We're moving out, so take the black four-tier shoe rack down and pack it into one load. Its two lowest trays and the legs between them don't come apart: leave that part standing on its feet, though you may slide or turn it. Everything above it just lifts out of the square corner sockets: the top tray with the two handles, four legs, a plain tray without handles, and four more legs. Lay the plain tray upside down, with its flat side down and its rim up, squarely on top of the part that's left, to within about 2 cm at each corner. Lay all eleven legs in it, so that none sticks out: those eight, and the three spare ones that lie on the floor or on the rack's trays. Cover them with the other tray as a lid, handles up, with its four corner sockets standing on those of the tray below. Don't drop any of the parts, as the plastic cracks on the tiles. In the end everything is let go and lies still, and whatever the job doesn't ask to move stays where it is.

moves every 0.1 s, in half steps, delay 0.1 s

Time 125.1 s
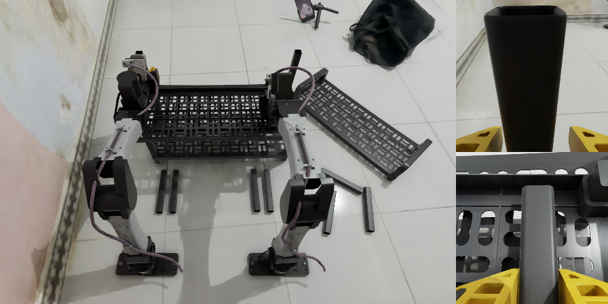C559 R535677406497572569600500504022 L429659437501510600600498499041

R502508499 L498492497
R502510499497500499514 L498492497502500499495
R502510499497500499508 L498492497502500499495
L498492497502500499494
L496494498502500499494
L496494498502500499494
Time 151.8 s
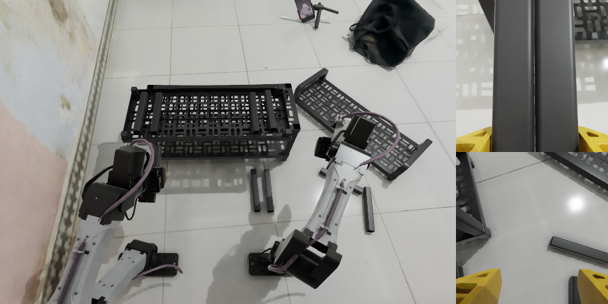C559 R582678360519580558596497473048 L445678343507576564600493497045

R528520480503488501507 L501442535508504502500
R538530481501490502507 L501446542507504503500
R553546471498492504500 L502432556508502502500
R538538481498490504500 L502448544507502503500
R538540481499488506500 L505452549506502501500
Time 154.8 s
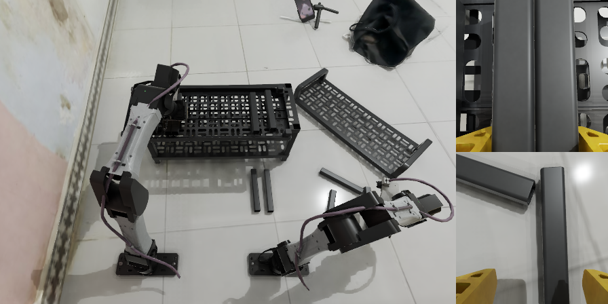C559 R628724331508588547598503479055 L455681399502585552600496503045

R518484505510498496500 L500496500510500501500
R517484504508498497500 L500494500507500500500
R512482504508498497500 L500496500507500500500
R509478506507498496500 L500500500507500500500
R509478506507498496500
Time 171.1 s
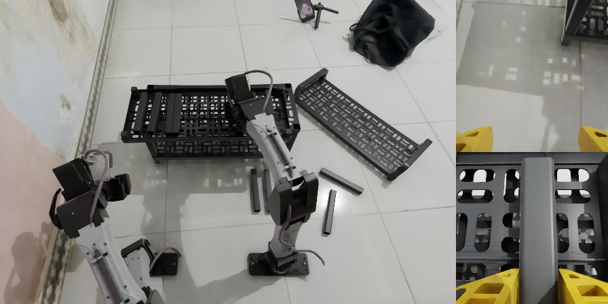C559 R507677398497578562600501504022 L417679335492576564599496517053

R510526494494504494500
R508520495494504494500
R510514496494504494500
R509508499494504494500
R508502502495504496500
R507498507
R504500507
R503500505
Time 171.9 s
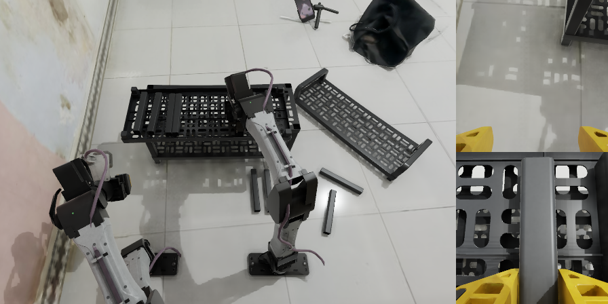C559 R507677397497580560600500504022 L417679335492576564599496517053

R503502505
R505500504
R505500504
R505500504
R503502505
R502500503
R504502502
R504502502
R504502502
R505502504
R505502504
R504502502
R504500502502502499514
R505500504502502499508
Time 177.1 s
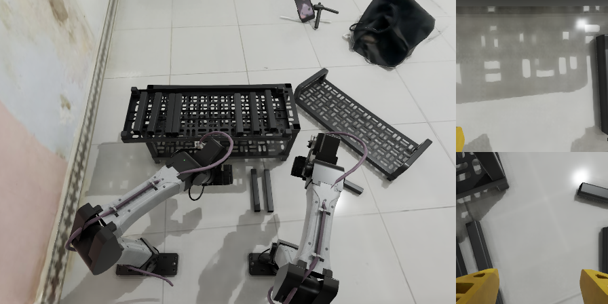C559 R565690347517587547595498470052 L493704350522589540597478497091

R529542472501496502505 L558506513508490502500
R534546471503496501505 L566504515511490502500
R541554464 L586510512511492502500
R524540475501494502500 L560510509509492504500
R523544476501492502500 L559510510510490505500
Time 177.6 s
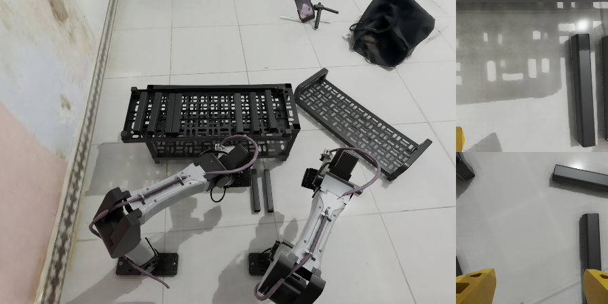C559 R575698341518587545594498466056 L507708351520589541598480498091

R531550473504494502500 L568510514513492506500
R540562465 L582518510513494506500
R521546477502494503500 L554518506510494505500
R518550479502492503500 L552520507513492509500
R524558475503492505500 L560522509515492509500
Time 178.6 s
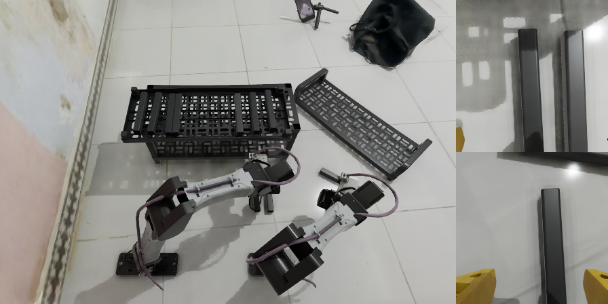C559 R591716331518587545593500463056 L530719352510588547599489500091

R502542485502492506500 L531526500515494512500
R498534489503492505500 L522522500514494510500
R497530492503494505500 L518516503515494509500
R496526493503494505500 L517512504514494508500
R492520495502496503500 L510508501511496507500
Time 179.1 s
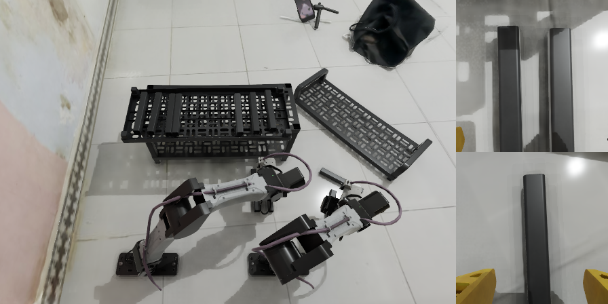C559 R595722328516588545593502463056 L535724352504586551600494501091

R489514498504496502500 L506504501510496505500
R487512499 L504500502509498504500
R487510499 L504500502509498504500
R491504501 L500500500508498505500
R494500502503498501500 L497500499508498505500
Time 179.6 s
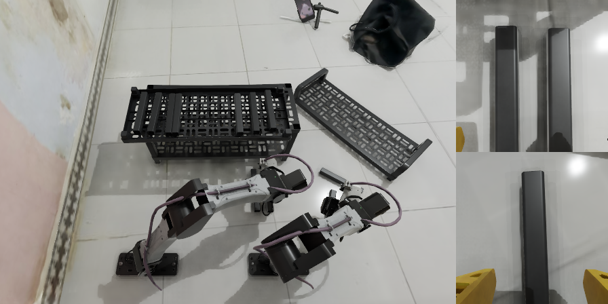C559 R595723328516588546593502464056 L536724352503585552600495502091

R498494504503498498500 L494500499505498504500
R500490504505498497500 L493500500505500504500
R503488505504498495500 L490500499505500504500
R503488505504498495500 L492500498505500504500
R503488505504498495500 L491500496505500504500
R503488505504498495500 L491500496505500504500
R503488505504498495500 L491500496505500504500
R503488505504498495500 L493500497505500504500
R503490505 L493500497505500504500
R500492504 L493498500505500504500
R499496503 L493496500505500504500
R499496503 L493496500507498503500
R499496503 L493496500507500503500
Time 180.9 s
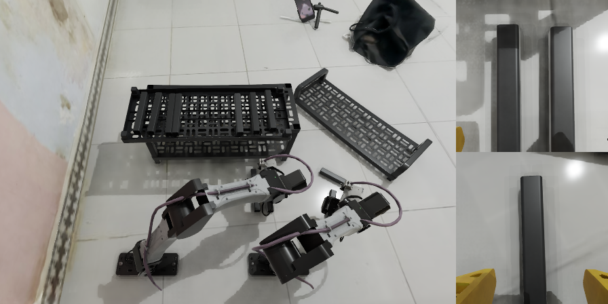C559 R596722329517587546593501464056 L535725352502586552600496502091

R499496503 L493496500505500504500
R499496503 L494496499505500504500
R499496503 L496494500506500501500
R499496503 L496494500506500501500
R499498503 L496494500507500503500
L496494500506500501500
L496494500506500501500
L496494500506500501500
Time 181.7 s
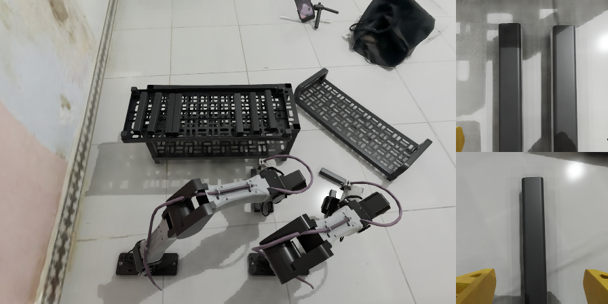C559 R595721329517587547594501465056 L535725352502586552600496502091

L496492500506500501500
L497492502506500501500
L498492501
L498492501
R494514499499500503500 L497502502
R489530498499498506500 L497514502505500504500
R483550499495498508500 L492536505502500506500
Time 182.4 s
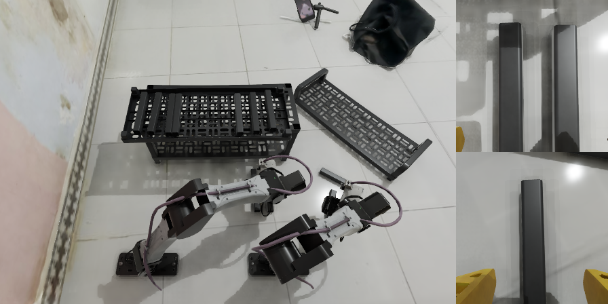C559 R596721329518586548594500465056 L535726352502585552600496502091

R475572497493498511500 L491556508503500508500
R470592493491500515500 L489574509501500509500
R468596494491500515500 L489586509500500512500
R470574490491502513500 L486570509499500513500
R468568487490502514500 L485562510499500513500
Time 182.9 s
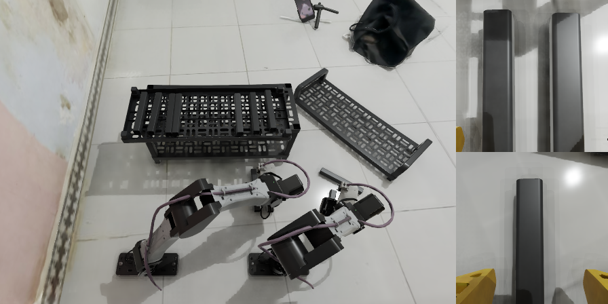C559 R597730331518585549594499467056 L536734352503585553600495502091

R474566488490504511500 L487556513501498509500
R474562486491504513500 L488550510501498509500
R471558481490504514500 L483550506499500510500
R475550483490504511500 L483544506501500509500
R477546482490504511500 L485538507501500509500
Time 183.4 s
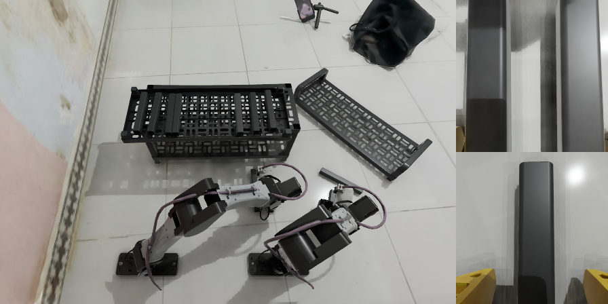C559 R596735332518585549595499467056 L536740353502585553600496502091

R474544481490504511500 L484536505499498510500
R474540481490504511500 L483536504499498510500
R475536483490504511500 L483536504499498510500
R475536483490504511500 L483536504498498508500
R477534482490504511500 L483536504498498508500
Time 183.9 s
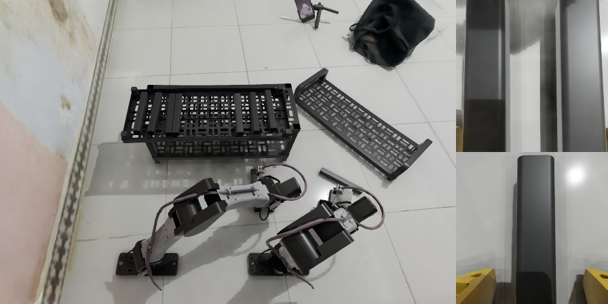C559 R596737332517585549595499467056 L536740354503585553600496502091

R486518485493504507472 L492518503500500507460
R494502490496504505472 L498500501502500503460
R494502490496504505486 L500500500501500502480
R497502492497504502500
R498502494
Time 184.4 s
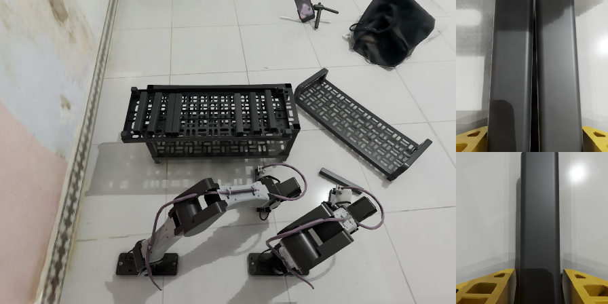C559 R595737332517586549595500467029 L536740354503584554600496502052

R498504494
R498504494
R498504494
R498504494
R498504494
R498504494
R498504494
R500502496
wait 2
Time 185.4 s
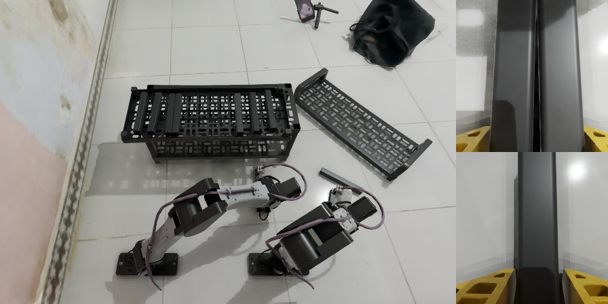C559 R595737331517586548594500466029 L535740354502584554600496502052

hold
hold
hold
hold
hold
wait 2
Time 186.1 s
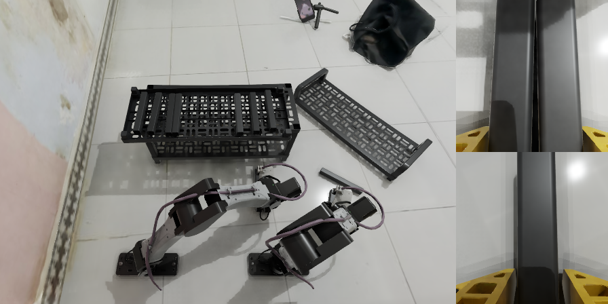C559 R595737331517586547594500466029 L536740354502584554600496502052

hold
L500500500500500500495
L500500500500500500495
L500500500498500501494
L500502500498500501494
L501502502500500500494
L500502500500500500495
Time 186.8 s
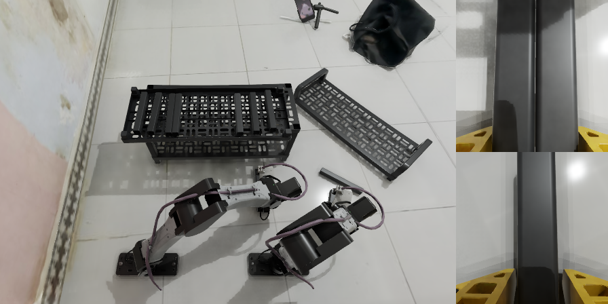C559 R595737331517586547594500466029 L536740354501584554600497502045

L500502500500500500495
L504486500501500497507
L508472502501500494500
L511446502502500492500
L512422504502500489500
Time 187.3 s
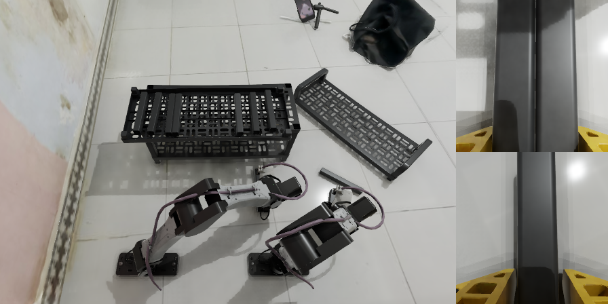C559 R595737331517586547594500466029 L536739354501584554600498502045

L493408500498502485500
L475398494492502479500
L456378487485504469500
L439376479482508464500
L429382470480512461500
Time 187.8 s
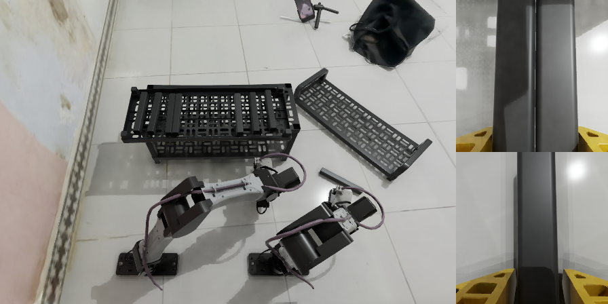C559 R595737331517586547594500466029 L532725354508586551599489503045

L428386461480518458500
L425392457484522456500
L424396456487524456500
L419402454491528460500
L415408452496530464500
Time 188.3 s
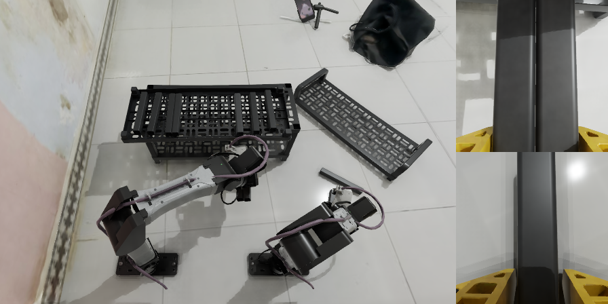C559 R595737331517586547594500466029 L516702349532584543594465498045

L409416454501528471500
L404420454504528476500
L409414465511524484500
L412408473516522488500
L423396494517514494500
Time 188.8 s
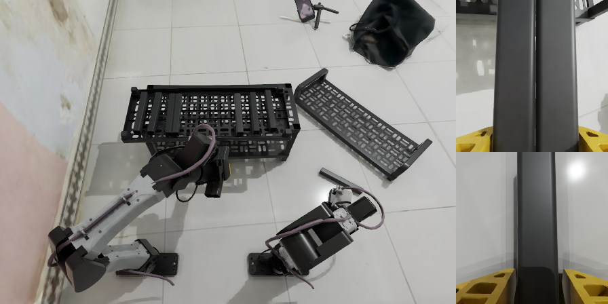C559 R595737331517586547594500466029 L495683345547577543588453490045

L434376516523508495500
L453388537523504502500
L462418548518500510500
L473452550511498514500
L476466560508494516500
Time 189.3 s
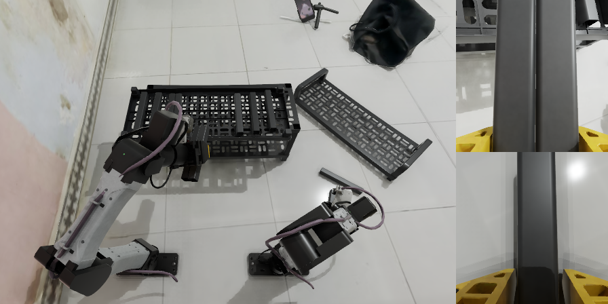C559 R595737331517586547594500466029 L481664352543575551590458487045

L477464569511492517500
L478464571511492514500
L480474572511492517500
L482480576509492518500
L484484579507490519500
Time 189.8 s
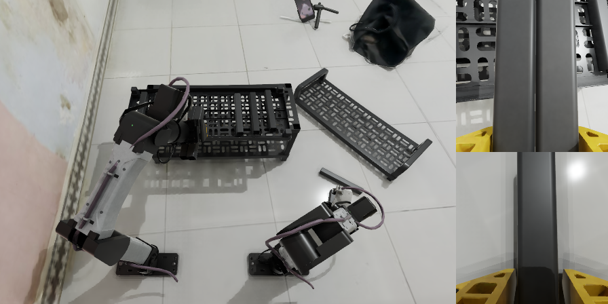C559 R595737331517586547594500466029 L478660367530578555595469492045

L482494583507490519500
L482500583508490521500
L479502582508492521500
L482498554507494515500
L482504554505494516500
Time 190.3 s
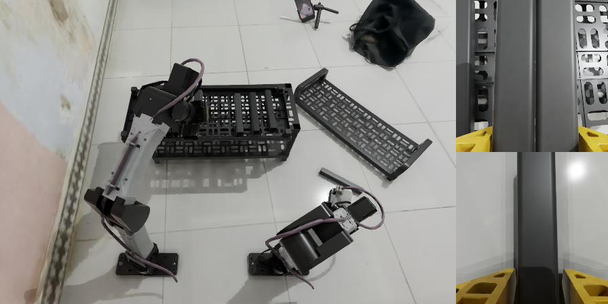C559 R595737331517586547594500466029 L475662385515580558598483498045

L484508560505494516500
L485512569506494517500
L481540560502494518500
L483554548499496517500
L484544534500496512500
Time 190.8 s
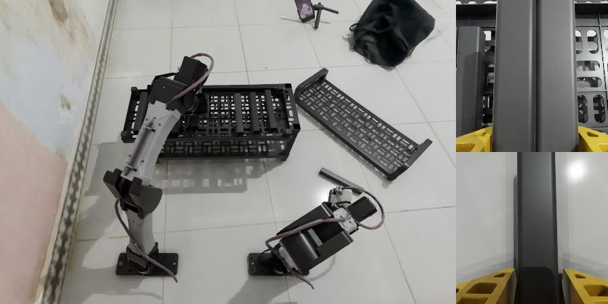C559 R595737331517586547594500466029 L474667397504580559600494501045

L484538512500498507500
L485530498504498502500
L485536491
L485524484506500498500
L485502484508500497500
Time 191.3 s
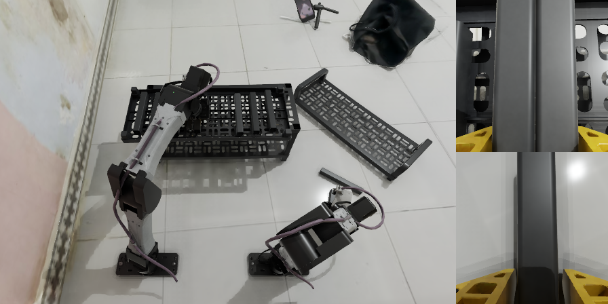C559 R595737331517586547594500466029 L473680402500581559600498503045

L487502487508500497500
L488512489
L488520489
L489524490
L491524489
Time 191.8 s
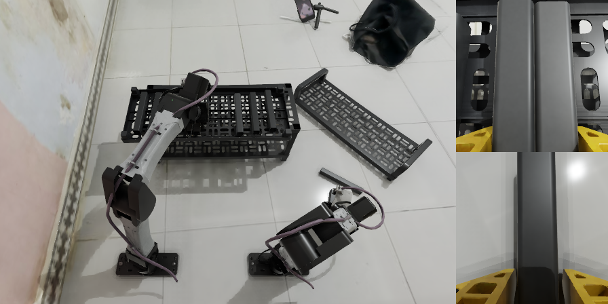C559 R595737331517586547594500466029 L472681401501578563600497503045

L490520488
L490520488
L491520489
L490520488494500502500
L498510489493502500500
L504498491492502498500
L504498491492502498500
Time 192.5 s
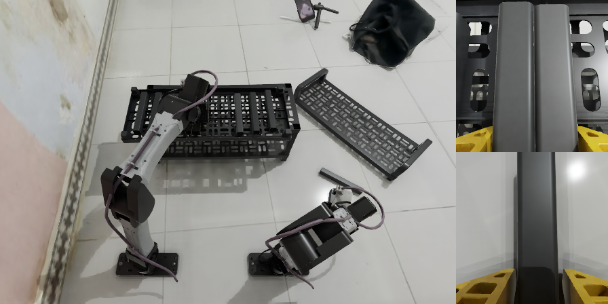C559 R595737331517586547594500466029 L472681401501578563600497503045

L506500498
L506502498
L506502498
L506502498
L506502498
L506502498
L505502497
L505502497
L505502497
L505502497
L505502497
L505502497
R498500501500500500495 L505502497499502498514
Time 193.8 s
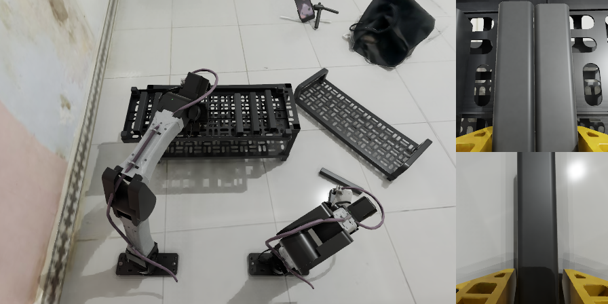C559 R595737331517586547594500466029 L472681401500579561600498503045

R498500501500500500495 L503502498499502498508
R500500500500500500494
R501500497500500500494
R499500498500500500494
R500500500500500500495
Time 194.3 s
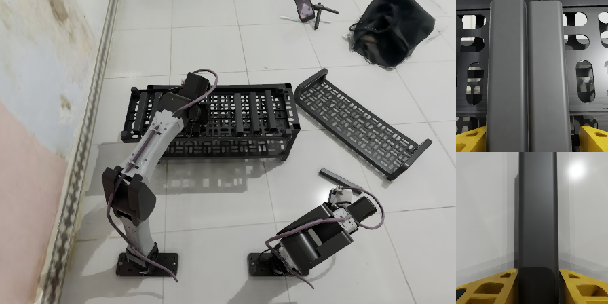C559 R595737331517586547594500466022 L473681400503580561600496501053

R498500501500500500495
R504488502500500500507 L497486499503500501500
R507474503501500497500 L500472500
R509456506 L502458496
R514438510505500492500 L506446498
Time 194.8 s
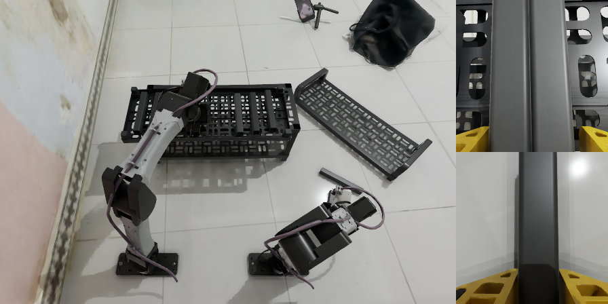C559 R594736330515587546594502466022 L473680399502580559600496501053

R508414521506502487500 L500436493
R498400527508502486500 L492430488503500498500
R485386540510502482500 L465418482508502495495
R478380547512504481500 L441410478512504492495
R475388547514506484500 L418440476507504496494
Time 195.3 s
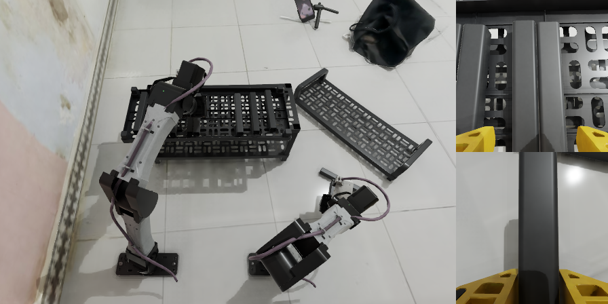C559 R590721334519585549595497468022 L470669397503581559600496501050

R478400540514508489500 L415450474505506497494
R480412536514508491500 L421466469503508501500
R490438525508508495500 L451488475498508501500
R488436526508508495500 L451498479497508502495
R481430529510506496500 L442496483497506502495
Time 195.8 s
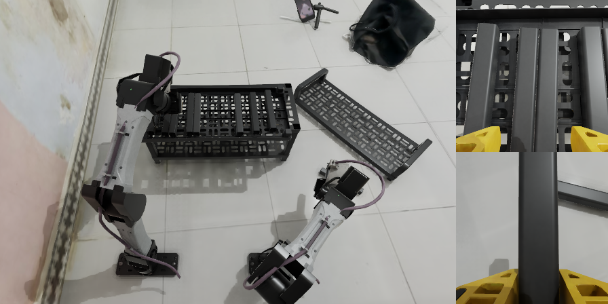C559 R583705341523581554595494469022 L453664394502580559600495503043

R473414536513504494500 L421488479
R487428527513504494500 L442482480
R484430527511504495500 L447480479504504502500
R478430528511502498500 L442480480503506501500
R467418538513500499500 L425482479501504502500
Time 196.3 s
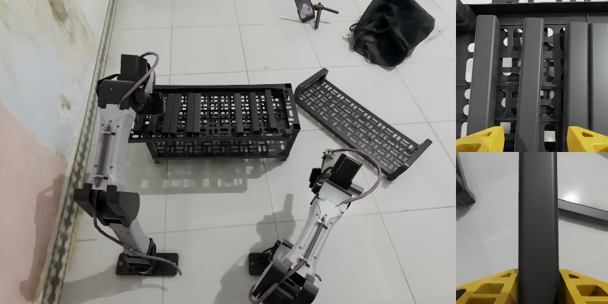C559 R577694346523578558595494470022 L439665393501582558600497504039

R482436528511504498500 L446482482
R478442528507504500500 L452482488504506500495
R473440532507502503500 L448484493504506500495
R465428541508500502500 L432488494502504499500
R460426542509500504500 L440504495499506498500
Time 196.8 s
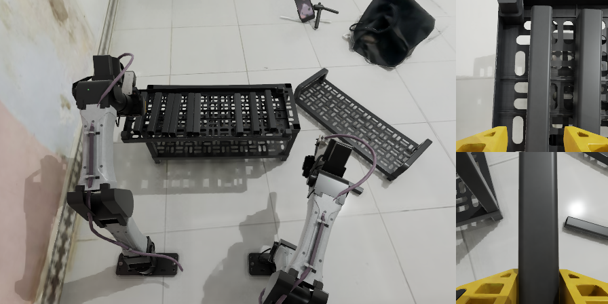C559 R569682352520575563596496474022 L424665391499583555600497506035

R457428541508500505500 L455524500495510496500
R457430541508500505500 L465544501490510495500
R475448532507502503500 L481540500492510495500
R473452532507502503500 L493540500495508496500
R463452535505500504500 L502534499502506499500
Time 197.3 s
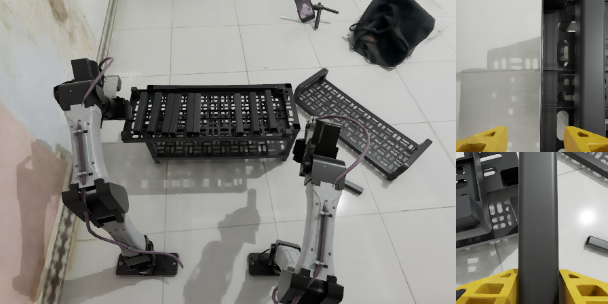C559 R559670358514574566598500479022 L414670390501586552600496505035

R448440545505496504500 L503530493504506500500
R468454535 L504508488504504500500
R466458536504502502500 L506498487507502500500
R458460538504500502500 L506502491510502501500
R444454550505498504500 L509516492507502500500
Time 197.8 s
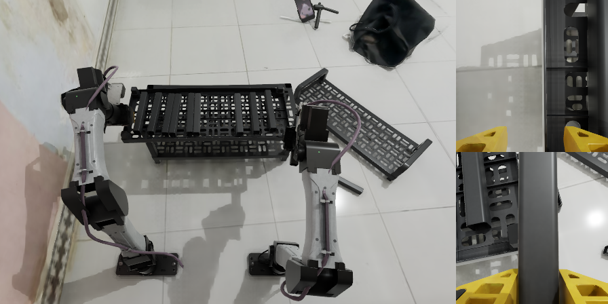C559 R549663364509574567599503484022 L414678390502586550600495503035

R464466537 L508510490
R463470538503502501500 L509506492
R455472541500500500500 L509510492
R439468553503496501500 L512514492
R459478540 L512514492
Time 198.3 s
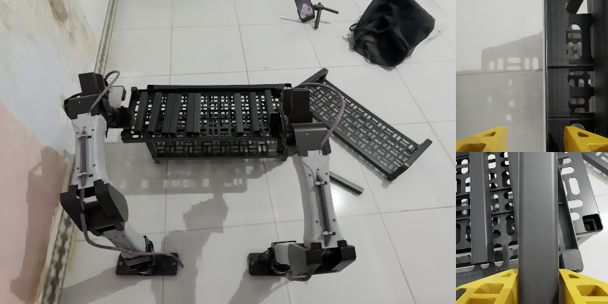C559 R537657372503574567599505489022 L414680390502585553600496503035

R458484538502500499500 L509514492
R451482543502500499500 L508514490
R434482553502498499500 L509514492
R455490541 L509514492
R455496541501502497500 L509514492
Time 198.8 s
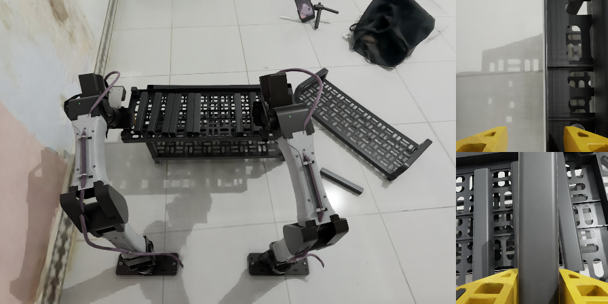C559 R525655379499575566600505495022 L414680390501584554600496503035

R450496544502500496500 L509514492
R433498552502498496500 L508506495
R454504539 L507504496
R454508539501502494500 L503502498
R448506540503500493500 L504500500
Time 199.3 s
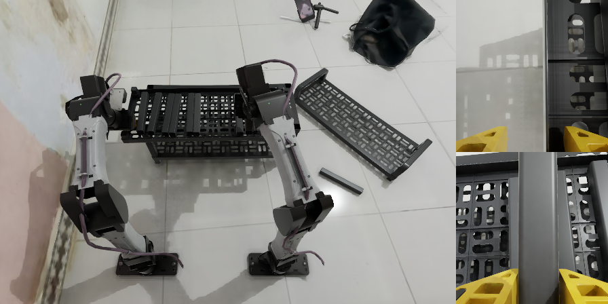C559 R513656386498576565600504498022 L414682390502585552600496503035

R431510548503498493500 L507502503
R452514536 L507500503
R454522536501502494500 L504500502
R450522537504502495500 L504500502
R450518537504500495500 L504500502
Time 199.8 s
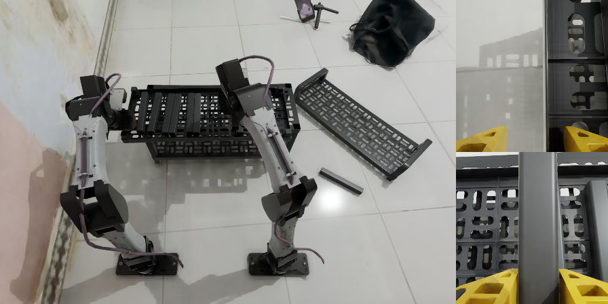C559 R502660392498577564600501502022 L414682390502585552600496503035

R457544532501500494500 L504500502
R469560527500502493500 L504500502
R484554515498504494500 L504500502
R496546500500504496500 L504502502
R503530498507504500500
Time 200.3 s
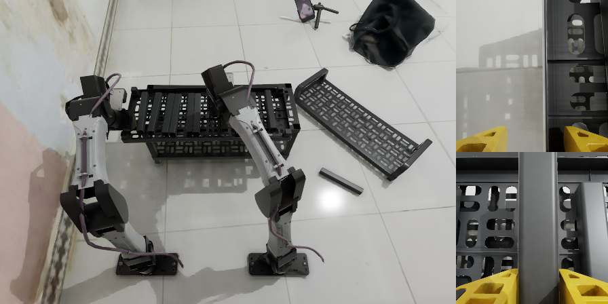C559 R494669396498578563600499504022 L414682390502585552600496503035

R508536495506504498500
R508532495507504500500
R506518498506504498500
R507530500
R505544504
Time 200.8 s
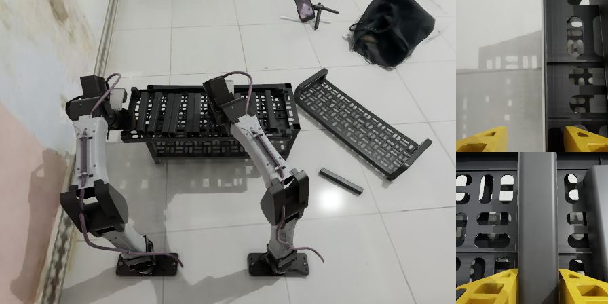C559 R495675396497575566600500504022 L414682390502585553600496503035

R504544502
R506542501497502495500
R506534501
R506530501
R504530500497502495500
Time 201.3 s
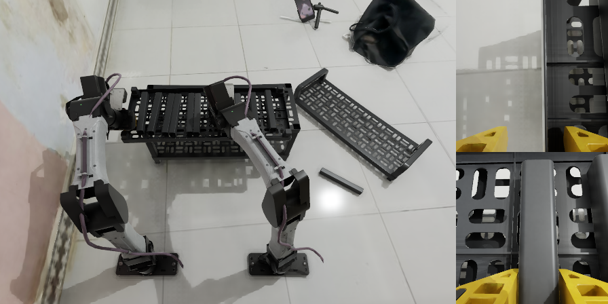C559 R495678396497574567600501503022 L414682390502585553600496503035

R504530500494502494500
R506530501494502494500
R504522502494502494500
R505516504494502494500
R503512505494500494500
R501504509
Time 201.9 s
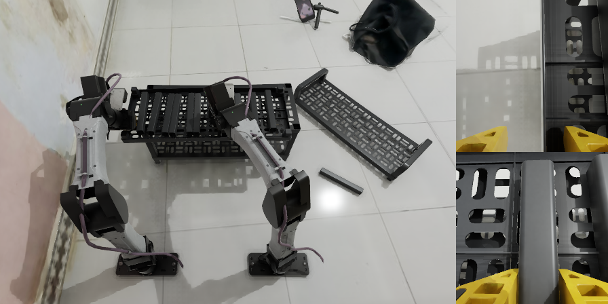C559 R495678396498574567600501503022 L414682390502585553600495503035

R499500513
R495500515
R495502515
R496502512
R496502512
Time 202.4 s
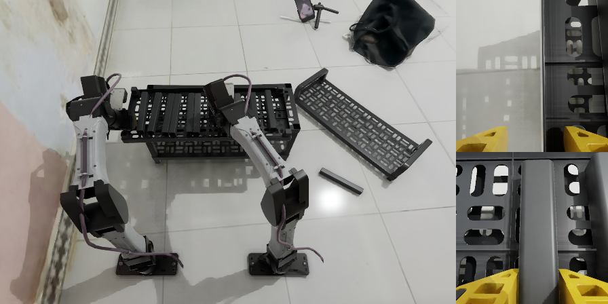C559 R495678396499576565600499503022 L414682390502585553600495503035

R496502512
R496502512
R496502512
R496502512
R496502509
R499502506
R500502504
